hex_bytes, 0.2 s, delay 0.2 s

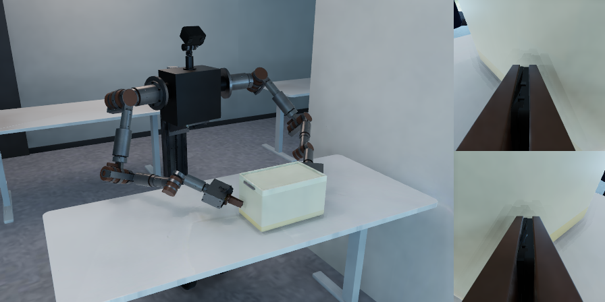R 52 795 1544, 91 34 -24, -25 0 -97, 0. L 360 797 1709, -19 35 -92, -98 0 20, 0. Base. Camera 869, 0 34 94, 100 0 0

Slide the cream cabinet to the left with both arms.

8257AB86981E7FD7FBFFF7D97A87978247F97F0FFF800800800
